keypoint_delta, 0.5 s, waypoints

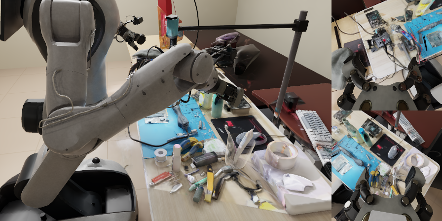R 189 363 705, 55 62 57, 74 -3 -67, 105. L -135 406 1393, 80 58 -15, -20 3 -98, 121. Camera 618, 0 51 86, 100 0 0

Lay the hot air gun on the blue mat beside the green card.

R500544530451510492469514548
